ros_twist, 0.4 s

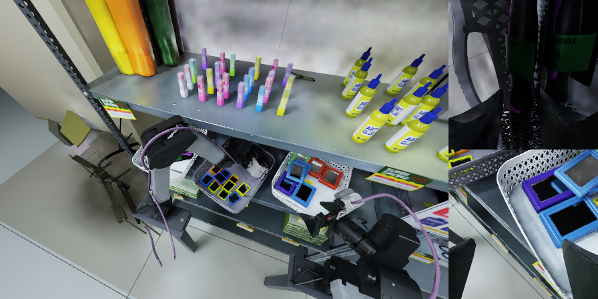R 161 -208 140, 66 67 -34, 71 -70 -1, 86. L 391 63 38, 65 -43 -62, -57 26 -78, 32. Camera -120 1 700, 58 22 -79, 35 -94 0

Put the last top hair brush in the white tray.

right_twist: {linear: {x: 0.002, y: -0.003, z: 0.005}, angular: {x: 0.00, y: 0.00, z: -0.01}}
right_gripper: {position: 0.087}
left_twist: {linear: {x: 0.000, y: -0.001, z: -0.002}, angular: {x: 0.01, y: 0.00, z: 0.00}}
left_gripper: {position: 0.000}
